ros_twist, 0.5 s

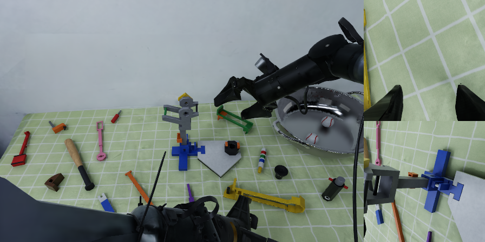R 432 -92 170, 18 72 -67, 22 -70 -68, 100. L 174 -91 42, 23 -48 -84, -82 38 -44, 41. Camera 13 14 547, 71 4 -70, 0 -100 -7

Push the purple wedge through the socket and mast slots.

right_twist: {linear: {x: 0.000, y: 0.000, z: 0.000}, angular: {x: 0.00, y: 0.00, z: 0.00}}
right_gripper: {position: 0.100}
left_twist: {linear: {x: 0.002, y: 0.068, z: -0.008}, angular: {x: 0.50, y: -0.27, z: -0.42}}
left_gripper: {position: 0.042}
